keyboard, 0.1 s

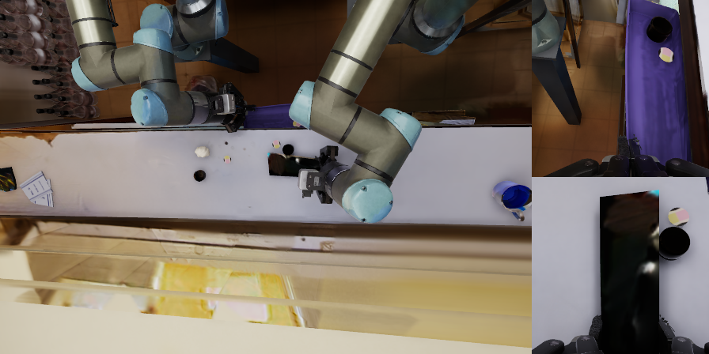R -28 831 -172, -31 95 -2, 5 4 100, 48. L -225 877 -21, 49 87 -3, 11 -9 -99, 3. Camera 1177, -19 95 -23, 98 20 0

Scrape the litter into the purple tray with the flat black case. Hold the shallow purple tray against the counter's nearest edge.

R> d1 w11 x41 L> x2
